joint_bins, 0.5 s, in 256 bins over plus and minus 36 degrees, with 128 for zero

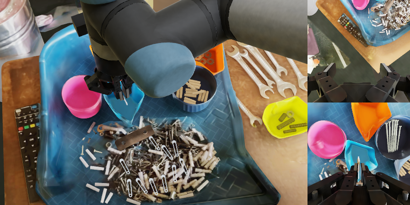R joints -158 -73 108 -125 -90 7, 457 48 99, 0 -1 -100, 25 -97 0, 6. L joints -204 -116 115 -90 -90 17, 335 277 305, 0 0 -100, -66 -75 0, 85. Camera 84 58 742, 46 -9 -88, -19 -98 0

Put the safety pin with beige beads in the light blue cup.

127 138 131 114 128 127 0 128 128 128 128 128 128 255
